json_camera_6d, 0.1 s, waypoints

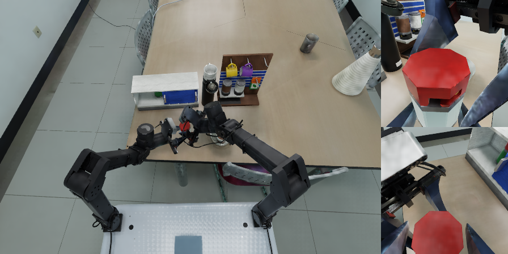R -25 0 869, -75 3 66, 38 -80 47, 63. L -28 23 905, 89 -27 37, 43 78 -46, 44. Camera 921, -2 -50 -87
{"right": {"position": [-0.025, 0.000, 0.869], "rotation": [-0.535, -0.605, -0.589, 0.382, -0.795, 0.470], "gripper": 0.063}, "left": {"position": [-0.028, 0.023, 0.905], "rotation": [0.165, -0.565, -0.809, 0.426, 0.780, -0.458], "gripper": 0.044}}

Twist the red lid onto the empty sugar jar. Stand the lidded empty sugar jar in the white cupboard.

{"right": {"position": [0.006, -0.001, 0.838], "rotation": [-0.529, -0.600, -0.600, 0.378, -0.800, 0.466], "gripper": 0.063}, "left": {"position": [-0.029, 0.025, 0.909], "rotation": [0.173, -0.569, -0.804, 0.423, 0.780, -0.461], "gripper": 0.032}}
